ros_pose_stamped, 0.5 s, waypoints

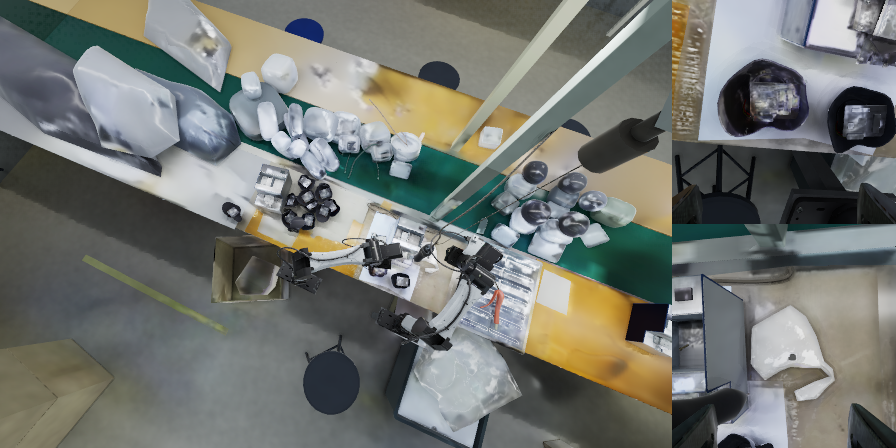R 333 -295 288, 46 13 -88, 2 -99 -13, 60. L 194 -40 191, 9 -23 -97, 28 -93 24, 70. Camera -29 76 1343, 25 10 -96, 42 -91 2
right_pose: {position: {x: 0.3334, y: -0.2948, z: 0.2884}, orientation: {x: -0.969, y: 0.007, z: -0.239, w: 0.067}}
right_gripper: {position: 0.0604}
left_pose: {position: {x: 0.1939, y: -0.0395, z: 0.1913}, orientation: {x: 0.981, y: 0.148, z: 0.026, w: 0.120}}
left_gripper: {position: 0.0699}

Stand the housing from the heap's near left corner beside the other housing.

right_pose: {position: {x: 0.3335, y: -0.2948, z: 0.2883}, orientation: {x: -0.969, y: 0.007, z: -0.240, w: 0.067}}
right_gripper: {position: 0.0602}
left_pose: {position: {x: 0.1974, y: -0.0408, z: 0.1887}, orientation: {x: 0.982, y: 0.145, z: 0.018, w: 0.117}}
left_gripper: {position: 0.0702}
